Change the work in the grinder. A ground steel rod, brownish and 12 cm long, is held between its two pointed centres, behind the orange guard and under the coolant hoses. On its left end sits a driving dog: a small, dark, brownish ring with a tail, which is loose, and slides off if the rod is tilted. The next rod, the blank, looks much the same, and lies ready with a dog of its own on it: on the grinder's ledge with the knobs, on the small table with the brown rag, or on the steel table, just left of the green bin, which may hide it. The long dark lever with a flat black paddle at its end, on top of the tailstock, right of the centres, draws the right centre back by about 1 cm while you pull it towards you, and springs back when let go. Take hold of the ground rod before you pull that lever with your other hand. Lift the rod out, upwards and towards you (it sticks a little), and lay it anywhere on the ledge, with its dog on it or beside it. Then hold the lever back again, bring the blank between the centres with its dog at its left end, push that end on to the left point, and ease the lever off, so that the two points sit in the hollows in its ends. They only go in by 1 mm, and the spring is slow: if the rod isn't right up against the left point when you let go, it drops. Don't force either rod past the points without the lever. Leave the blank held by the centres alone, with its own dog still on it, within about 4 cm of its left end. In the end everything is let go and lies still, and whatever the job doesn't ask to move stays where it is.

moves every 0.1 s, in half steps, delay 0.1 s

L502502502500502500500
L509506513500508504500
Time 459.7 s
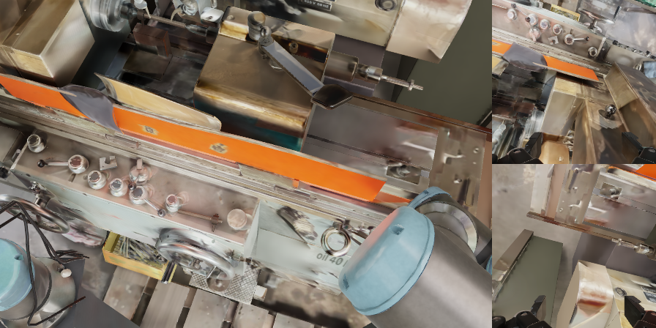C564 R634648389501588547400500502087 L383649392498588547400499498088

L520514525501516508500
L533524542501528512500
L548534559501540518500
L563544573502552522500
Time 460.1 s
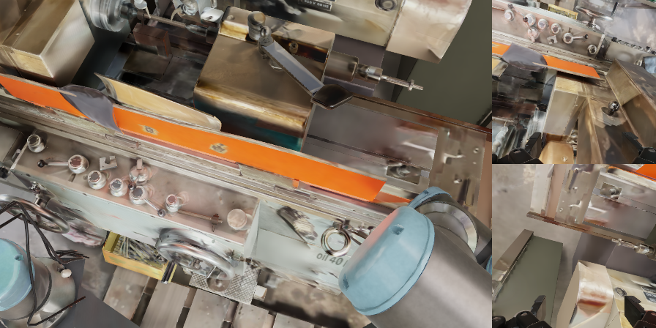C564 R634648389501588547400500502087 L385650395499588548400495506088

L578556586502562528500
L594566593504572532500
L605576598506580534500
L617586598507586539500
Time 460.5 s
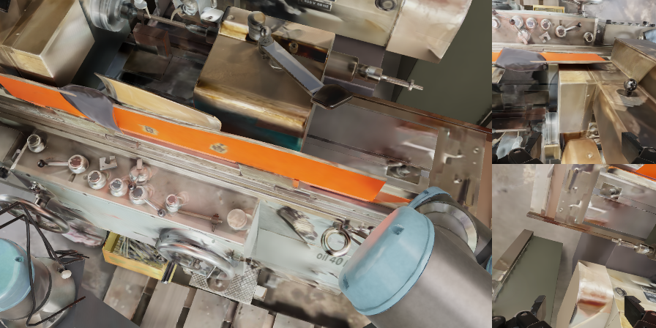C564 R634648389501588547400500502087 L395657405501587549407484532088

L626594597507592541500
L634600592509596543500
L639606584509598545500
L643610576511598545500
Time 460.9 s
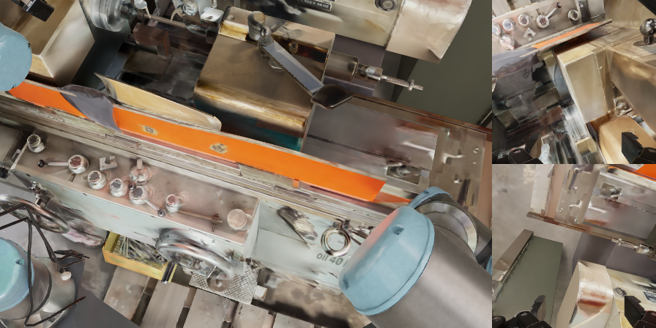C564 R634648389501588547400500502087 L408667416505586550426470560088

L642612564513598545500
L641612554513596545500
L635612543513592543500
L628608533513588541500
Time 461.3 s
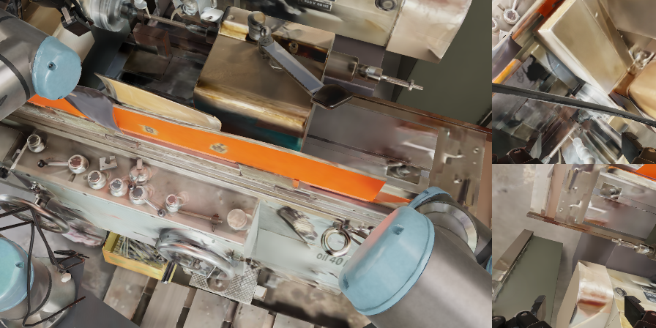C564 R634648389501588547400500502087 L425680424510585551462456581088

L619602524513582539500
L607594515514576535500
L593582511512566531500
L580570506510556527500
